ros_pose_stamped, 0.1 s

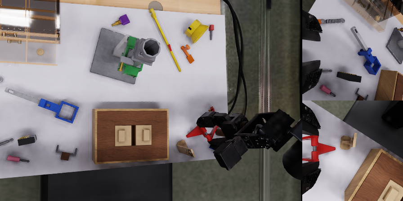R 221 -218 103, -11 17 -98, 84 54 0, 50. L 238 404 96, 37 -55 -75, -89 -45 -11, 39. Camera 292 202 876, 4 -30 -95, -1 -95 30
right_pose: {position: {x: 0.2209, y: -0.2179, z: 0.1033}, orientation: {x: -0.477, y: -0.873, z: -0.050, w: 0.091}}
right_gripper: {position: 0.0504}
left_pose: {position: {x: 0.2379, y: 0.4040, z: 0.0962}, orientation: {x: 0.787, y: -0.507, z: 0.323, w: 0.139}}
left_gripper: {position: 0.0391}

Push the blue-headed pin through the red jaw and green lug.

right_pose: {position: {x: 0.2209, y: -0.2181, z: 0.1033}, orientation: {x: -0.477, y: -0.873, z: -0.050, w: 0.092}}
right_gripper: {position: 0.0078}
left_pose: {position: {x: 0.2105, y: 0.4242, z: 0.0919}, orientation: {x: 0.798, y: -0.522, z: 0.270, w: 0.133}}
left_gripper: {position: 0.0381}
